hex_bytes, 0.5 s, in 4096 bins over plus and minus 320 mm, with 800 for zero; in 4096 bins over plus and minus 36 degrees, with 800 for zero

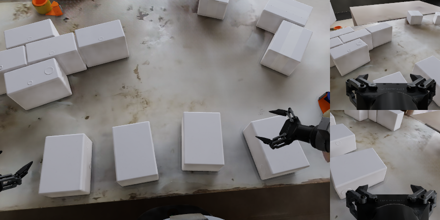R 339 771 307, -55 68 49, 53 -16 83, 102. L -431 684 171, 25 58 77, 95 -1 -30, 102. Camera 996, 0 91 42, 100 0 0

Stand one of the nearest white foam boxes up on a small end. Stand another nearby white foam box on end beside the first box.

7BE6629EEAD867B2B6000800800800800800800000
